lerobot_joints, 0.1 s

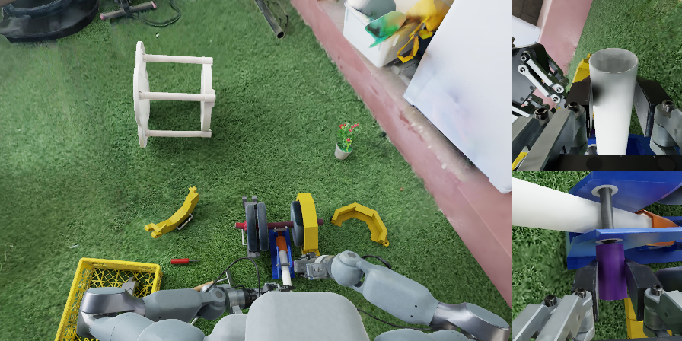R joints -45 37 -35 113 -8 -31 -33, 294 -77 161, 19 42 -88, 97 8 25, 22. L joints 39 -39 67 -98 41 -9 -21, 196 -54 189, 20 -93 -32, -50 18 -84, 28. Camera 63 58 1472, 43 2 -90, 3 -100 -1
{"right_j1.pos": -45.2, "right_j2.pos": 36.9, "right_j3.pos": -34.9, "right_j4.pos": 112.6, "right_j5.pos": -8.2, "right_j6.pos": -30.6, "right_j7.pos": -33.4, "right_grip.pos": 22, "left_j1.pos": 39.2, "left_j2.pos": -39.1, "left_j3.pos": 67.2, "left_j4.pos": -97.7, "left_j5.pos": 41.2, "left_j6.pos": -9.3, "left_j7.pos": -21.0, "left_grip.pos": 28}

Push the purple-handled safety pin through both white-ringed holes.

{"right_j1.pos": -45.2, "right_j2.pos": 36.9, "right_j3.pos": -34.9, "right_j4.pos": 112.8, "right_j5.pos": -8.1, "right_j6.pos": -30.3, "right_j7.pos": -33.5, "right_grip.pos": 0, "left_j1.pos": 39.1, "left_j2.pos": -38.6, "left_j3.pos": 67.4, "left_j4.pos": -98.0, "left_j5.pos": 41.1, "left_j6.pos": -9.5, "left_j7.pos": -20.2, "left_grip.pos": 0}
